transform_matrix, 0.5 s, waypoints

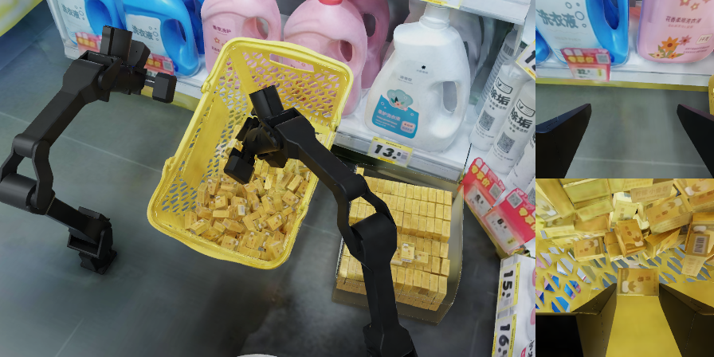R 304 120 198, 21 70 -68, -96 1 -28, 37. L 352 357 277, 76 1 -65, 2 -100 0, 86. Camera -406 -253 1064, 58 24 -78, 38 -92 0
right matrix: 0.187 -0.960 0.209 0.304 -0.710 0.015 0.704 0.120 -0.679 -0.280 -0.679 0.198; gripper: 0.037
left matrix: 0.647 0.017 0.763 0.352 0.012 -1.000 0.012 0.357 0.763 0.001 -0.647 0.277; gripper: 0.086

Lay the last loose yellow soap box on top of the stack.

right matrix: 0.245 -0.937 0.248 0.301 -0.740 -0.015 0.673 0.114 -0.627 -0.348 -0.697 0.208; gripper: 0.032
left matrix: 0.646 0.017 0.763 0.352 0.011 -1.000 0.012 0.357 0.763 0.001 -0.646 0.277
